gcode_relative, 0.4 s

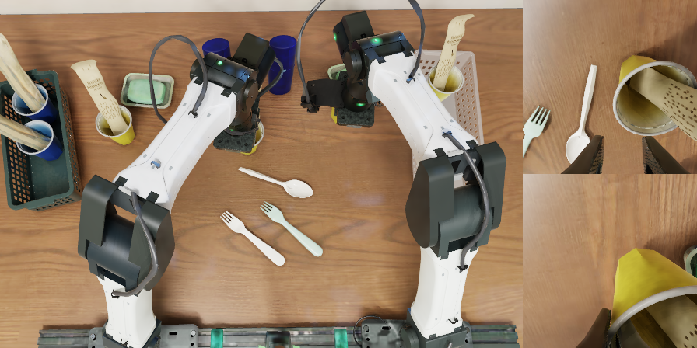R 428 -147 108, 9 0 -100, 99 -11 9, 5. L 373 65 139, 10 -4 -99, 98 -15 10, 25. Camera 41 30 900, 32 0 -95, -2 -100 0

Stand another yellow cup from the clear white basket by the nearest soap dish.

T1 G91 G1 X1.6 Y-5.7 Z-13.3 A-2.4 B-0.6 C1.7 S0.0
T2 G91 G1 X0.5 Y0.9 Z-11.8 A1.0 B-0.3 C-1.6 S25.9
